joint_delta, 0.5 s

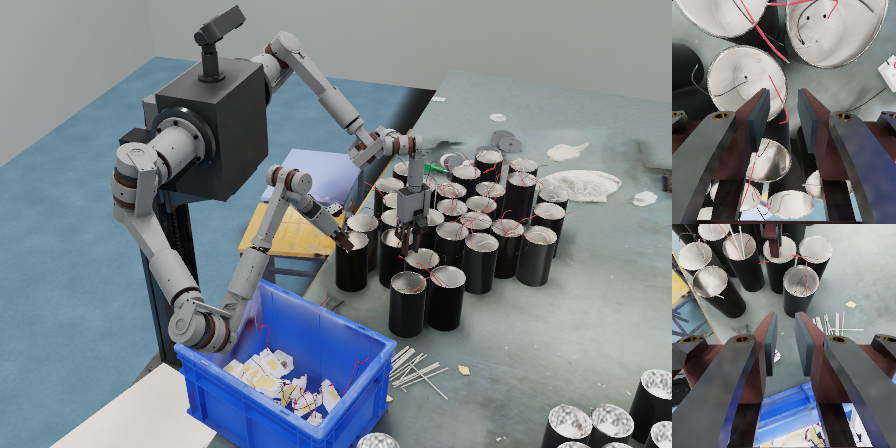R joints 165 -53 -128 -117 87 99 16, 414 -161 339, 32 50 -81, 84 -55 -1, 16. L joints -141 -100 147 -80 -40 113 -25, 527 52 204, 0 0 -100, -67 -75 0, 26. Camera 863 -1477 1347, -28 78 -56, 94 34 0

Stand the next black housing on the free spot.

R500500500500500500500502 L518500513506512482500501
